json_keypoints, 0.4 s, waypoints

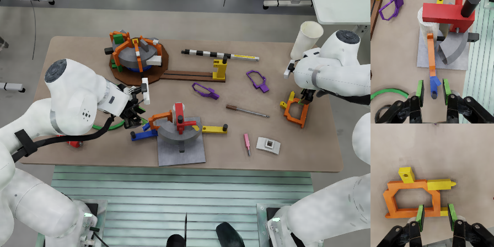R 458 -464 41, 0 1 -100, 94 -35 0, 40. L 290 140 168, 11 -48 -87, -97 -24 1, 38. Camera -150 0 1036, 44 0 -90, 2 -100 1
{"right": {"points": [457.5, -465.7, 160.9, 429.5, -454.0, 41.0, 485.9, -474.8, 40.8]}, "left": {"points": [277.2, 197.2, 272.8, 262.2, 133.1, 168.4, 318.3, 147.1, 167.8]}}

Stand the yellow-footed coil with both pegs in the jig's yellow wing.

{"right": {"points": [459.1, -465.1, 136.6, 431.5, -453.6, 16.6, 487.5, -474.4, 16.6]}, "left": {"points": [277.1, 197.3, 272.8, 262.0, 133.3, 168.4, 318.1, 147.2, 167.8]}}
